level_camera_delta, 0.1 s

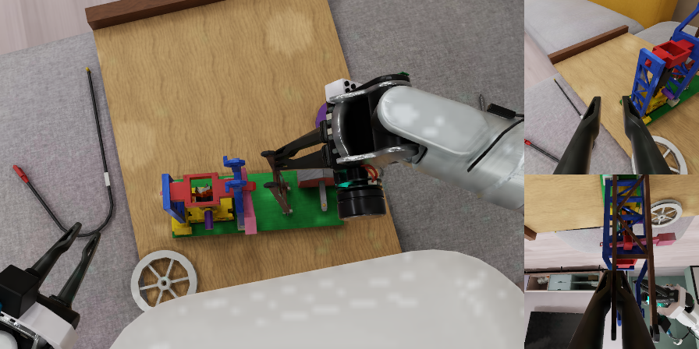R 18 575 131, -68 73 -6, 8 0 -100, 3. L -193 607 53, 41 34 85, 90 0 -43, 18. Camera 781, 0 98 20, 100 0 0

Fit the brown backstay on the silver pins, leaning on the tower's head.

R497500501499500499497 L500500500500500500500
